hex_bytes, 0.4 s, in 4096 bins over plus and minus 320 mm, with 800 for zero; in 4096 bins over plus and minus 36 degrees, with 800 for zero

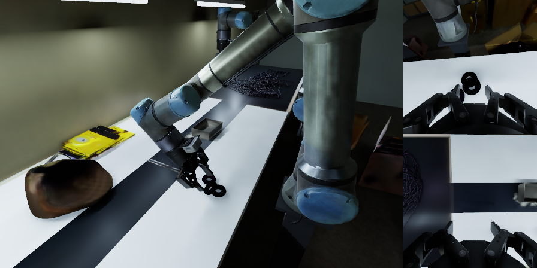R 124 304 1296, 0 100 0, -48 0 -88, 87. L 15 488 533, 57 81 -7, -41 21 -89, 64. Camera 536, 0 50 87, 100 0 0

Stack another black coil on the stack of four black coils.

8008008008008008000008027FF87E80080080044F
